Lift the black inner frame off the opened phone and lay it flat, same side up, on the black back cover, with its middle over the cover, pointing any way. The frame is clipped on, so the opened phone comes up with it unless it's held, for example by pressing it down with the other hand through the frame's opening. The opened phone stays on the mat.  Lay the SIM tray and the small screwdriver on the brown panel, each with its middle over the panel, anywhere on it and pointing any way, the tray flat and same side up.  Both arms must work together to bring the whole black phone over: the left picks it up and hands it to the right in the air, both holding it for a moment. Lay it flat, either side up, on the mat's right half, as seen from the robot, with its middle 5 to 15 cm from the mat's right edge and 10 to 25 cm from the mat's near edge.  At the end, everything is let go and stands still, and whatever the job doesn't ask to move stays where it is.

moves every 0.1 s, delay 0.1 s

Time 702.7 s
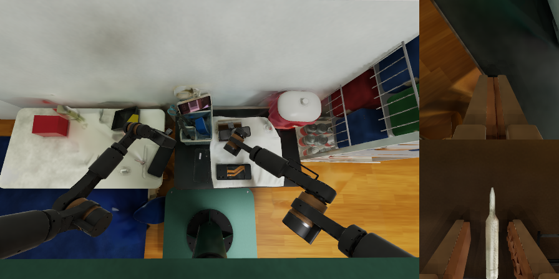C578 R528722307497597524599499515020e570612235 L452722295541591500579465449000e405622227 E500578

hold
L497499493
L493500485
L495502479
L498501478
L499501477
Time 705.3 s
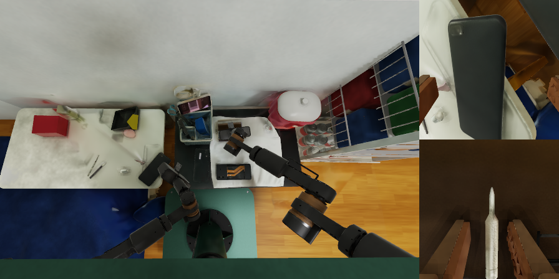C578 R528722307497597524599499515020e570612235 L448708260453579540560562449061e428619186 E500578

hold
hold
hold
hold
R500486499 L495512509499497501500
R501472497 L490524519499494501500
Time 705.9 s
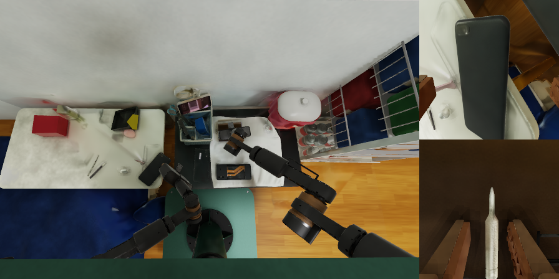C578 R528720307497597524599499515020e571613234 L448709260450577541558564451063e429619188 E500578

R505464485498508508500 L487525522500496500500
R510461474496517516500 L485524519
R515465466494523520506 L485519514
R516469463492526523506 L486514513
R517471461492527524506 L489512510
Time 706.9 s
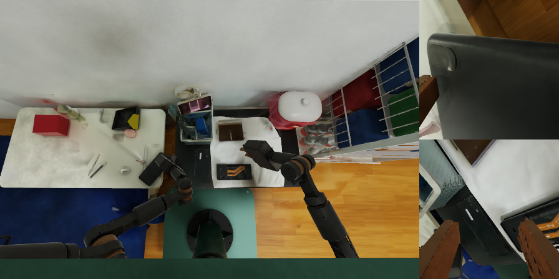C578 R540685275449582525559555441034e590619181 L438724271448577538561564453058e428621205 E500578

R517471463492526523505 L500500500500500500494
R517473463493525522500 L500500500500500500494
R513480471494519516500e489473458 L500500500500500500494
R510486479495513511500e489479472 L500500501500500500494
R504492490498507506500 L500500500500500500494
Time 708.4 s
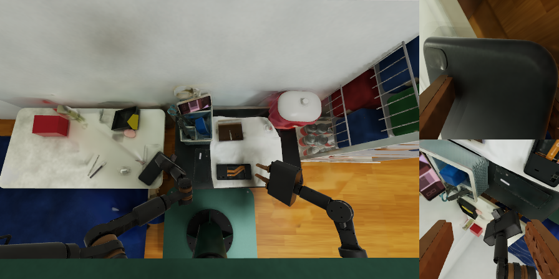C578 R548671256435563542502558418039e586604151 L438724271448576539560565454039e428621205 E500578

L501495499502500502484
L501494499502500503486
L500492500502500504479
L500490501503500504482
L499488501503501503477
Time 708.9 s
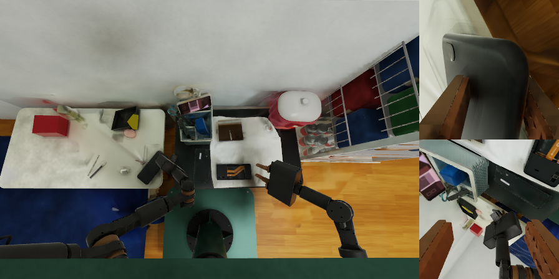C578 R548671256435563542502558418039e586604151 L439720271444571542557570457022e430621205 E500578

L498488501502501503480
L498488500502500503484
L499487500502500503487
L499488499501500501489
L500489499500500500492
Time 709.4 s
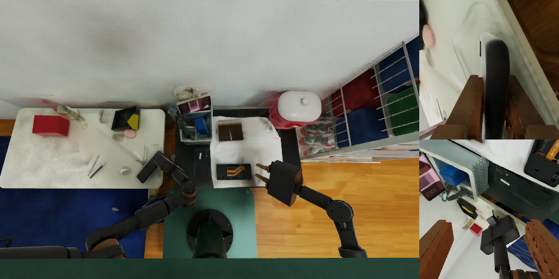C578 R548671256435563542502558418039e586604151 L438713272441566545552575459008e429621203 E500578

L499494499500500500493
L500498500500500500493
L500500500500500500493
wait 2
L515495498500503499493
L529490496501506497493
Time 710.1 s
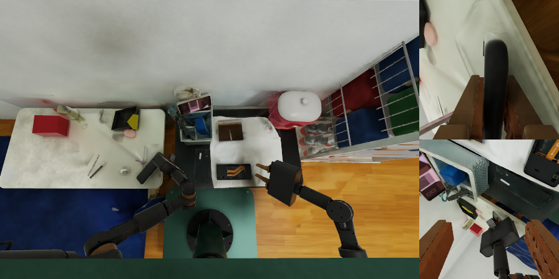C578 R548671256435563542502558418039e586604151 L439711271441567545552574458008e429621199 E500578

L544484494501510495493
L553481492501513494493
L558480492501519490493
L559480492501524487493
L555481491502525487493
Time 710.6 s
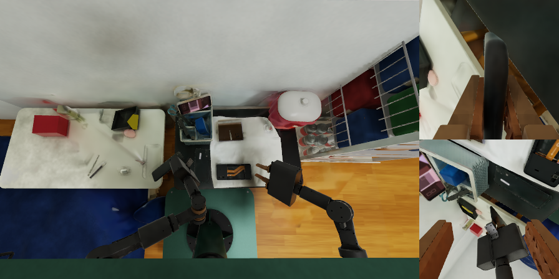C578 R548671256435563542502558418039e586604151 L465702269465572560549568446008e429620190 E500578

L553481492502526487493
L551481492502527487493e480499475
L551481493502527486493e484497477
L550482492502525486493
L550482493502526487493
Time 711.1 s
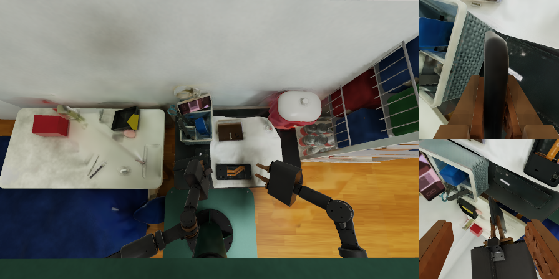C578 R548671256435563542502558418039e586604151 L495692265517573567534559427007e418620180 E500578

L551480494503527487493e487504506
L551479495503526486493e492504511
L548482495502524487493
L547482497503524488493
L535486499502518491493e495506533
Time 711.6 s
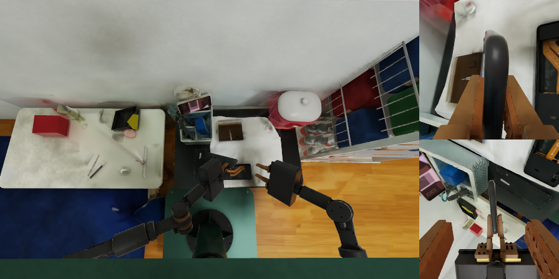C578 R548671256435563542502558418039e586604151 L522682261564560549510556418007e410624188 E500578

L524489500502513494493e501502521
L512494500501506497493
L502499501
hold
hold
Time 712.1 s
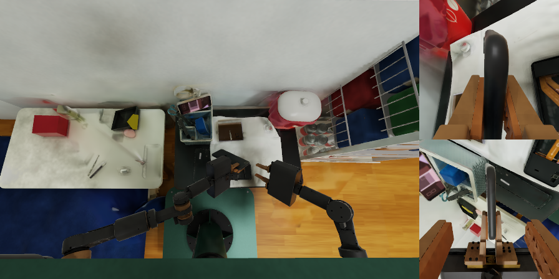C578 R548671256435563542502558418039e585604152 L531679261575554539501557418007e409625198 E500578

R491509505
R482518511501499500500
R478519513501499500492
R479519513500500500492
R482515511500500500490
R486512509500500500492
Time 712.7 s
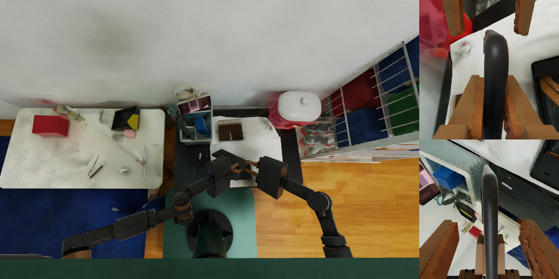C578 R539679261435563543503558419031e582608157 L531679261575554539501557418007e409625198 E500578

R493506505500500500470
R498502502500500500473
R500500500500500500482
R500500500500500500493
R500500500500500500493
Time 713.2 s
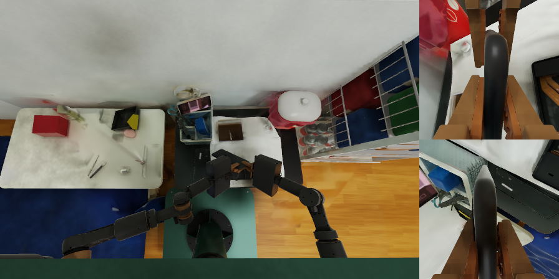C578 R536682263435563542503558418008e580609160 L531679261575554539501557418007e409625198 E500578

R500500500500500500493
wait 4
L500500500500500500529
L500500500500500500529
L500500500499499500522
L500500501499500500511
hold
L500500500
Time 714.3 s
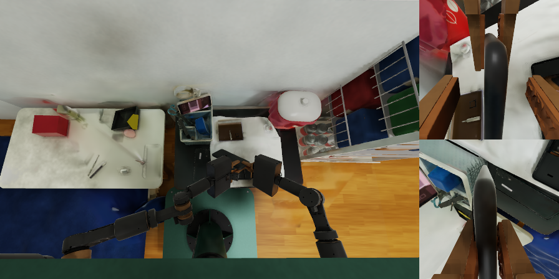C578 R536682263435563542503558419008e580609160 L531679261575554538501558418036e409625198 E500578

L500500500
hold
hold
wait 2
R500500500500500500540 L496497498
R500500500500500500540 L493494496
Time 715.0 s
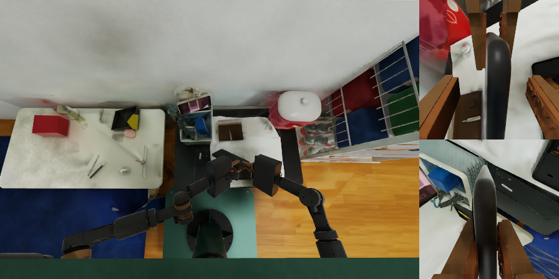C578 R536682263435563542503558419011e580608159 L531678261575554539501558418036e409625198 E500578

R508493495500500500540 L491494495
R515487491500500500540 L490494494e495498482
R532501495508504494533 L486492493e494497476
R548515501515508488522 L484490491
R553527500517509486511 L482496489496499503500
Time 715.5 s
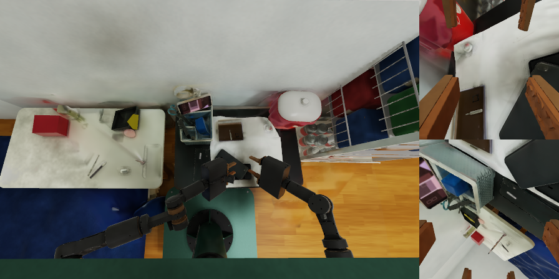C578 R546680262440562551503566425065e585606155 L525674258575554539501558418036e405625193 E500578

R554531503519510485500 L482501487493499505500
R555533503519511484500 L489509490490499506500e506498491
R554533503519510484500 L496518494488498508500e521498489
R543536500513506487500e620510550 L500518495487497508496
R538540492512503489500e572511550 L500518496488498508500
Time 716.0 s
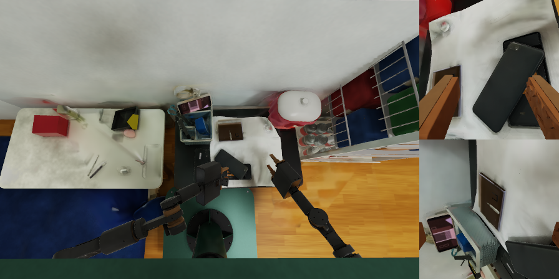C578 R571694268468551580509585449071e611606154 L519679253567568530498542409035e405624189 E500578

R523533493507500493500e526510533 L500519497489498508500e528496496
R503523499501498498500 L500519497489498508500e534494490
R499511501500500500460 L500519494487497507500
R500502501500500500460 L500519495488497508500
R500501501499500499468 L499518497489497508494e531493502
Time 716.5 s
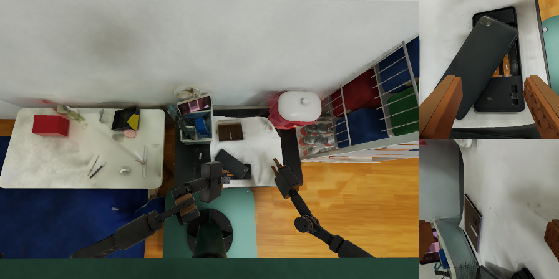C578 R579706266473547584514588455057e626610168 L518689250554583516497521402033e418623190 E500578

R500504500497500499480 L500516498489498507494e532491501
R500507500496500499505 L501514496490498505500
R500508501496500499510 L500511498493498504500
R500509502496500499519 L499509499495499504500
R500509502495500498514 L500507499496499503500e516495503
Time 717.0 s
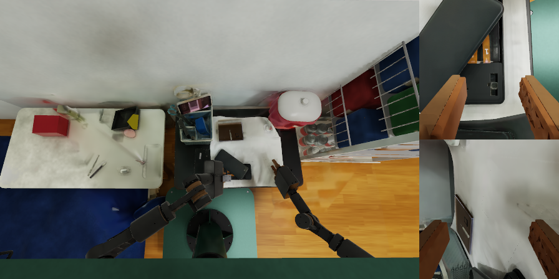C578 R579709266474553581517585450048e624610167 L517697248544590503499504400028e430620193 E500578

R499508503495500498519 L501503500497499502500e513495498
R499505505496501499513
R500506503497501499506
R500505501498501499500e480502494
R500503500e485501494
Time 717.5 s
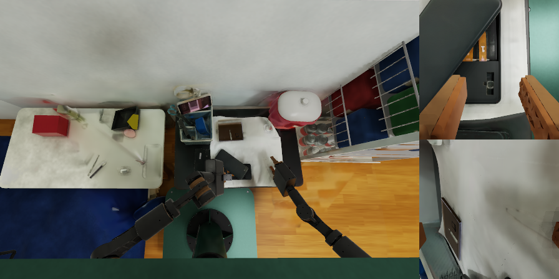C578 R579713267476559577519581444071e617612166 L518699248542591500500500400028e434619194 E500578

hold
hold
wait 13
R499495499493501499500 L490501500501500499494
R498489499485501498500 L480502501501500498494
R499483491475506498500e346483506 L466505500500500498491
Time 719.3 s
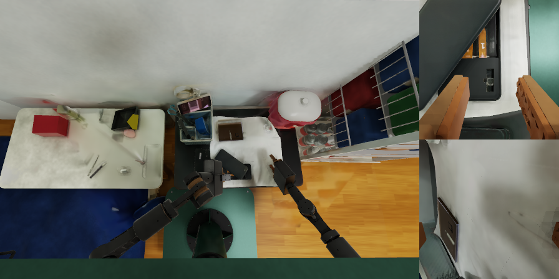C578 R578712270476563574522578441071e601612164 L515699248543590500499500400024e431619193 E500578

R501484482466507496500e371479530 L459505501500500497492
R500481482461507493500e397481546 L454506501500500497489
R499476484459508493500e423486554 L452506501500500497492
R487479487461508493500e446491555 L455506501500500498494
R474485496468506494500e468496550 L459506502500500498500
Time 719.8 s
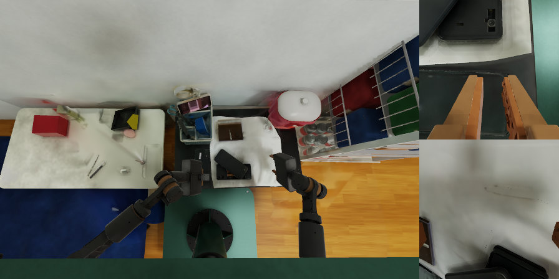C578 R576703264486594532521534408071e554607177 L493701248548588500499500400008e413623188 E500578

R459496495472503495492 L469504502500500498493
R451502494474503495492 L476503501500499499495
R441504496481502498495 L488501500
R439503499489500499500 L496501499
R437502500495500500500e493494510
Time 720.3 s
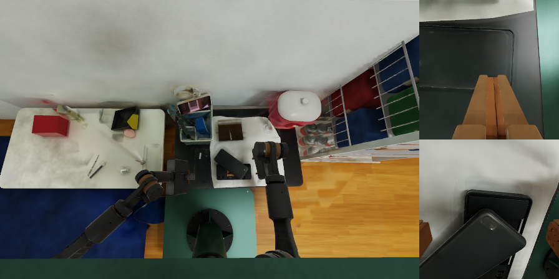C578 R552703261495599487515487402064e543605199 L481703249550587500500500400000e402623186 E500578

R438502503e494495506
R466502501e499499503 Le500500502
R466501501
R477501501e501500504 Le500500501
R466500500
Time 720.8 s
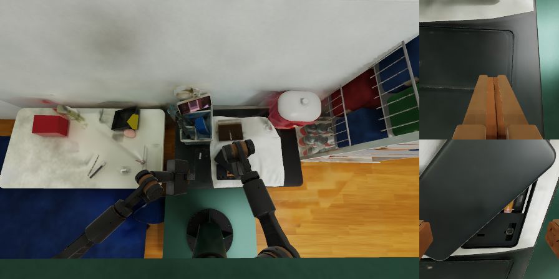C578 R528704261495598483515484402063e540603202 L481703249550587500500500400000e402623186 E500578

R477501502e501501506 Le500500501
R479500501
R478501502
R484501499
R496500500
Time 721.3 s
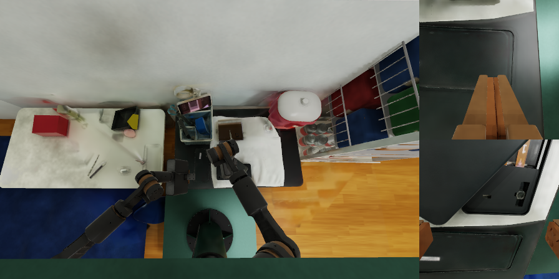C578 R515704261495598483515484402063e540602206 L481703249550587500500500400000e402623186 E500578

hold
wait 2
R490507500499500502500
R480514500497501505500
R475521501496501506500
R473526501496501507500
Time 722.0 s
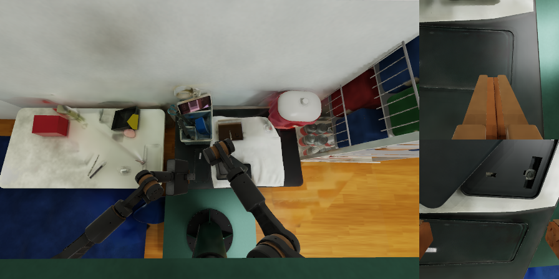C578 R509708261490598481515482403063e541603210 L481703249550587500500500400000e402623186 E500578

R485525501498500504500
R497522502
R501518501
R502515500
R501508500
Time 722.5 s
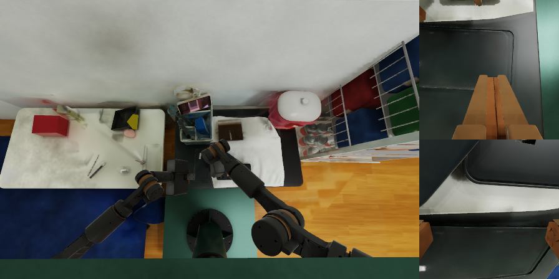C578 R503720261485596478515481403063e546605222 L481703249550587500500500400000e402623186 E500578

R501502501
hold
hold
R500501500
R500502500499501501500
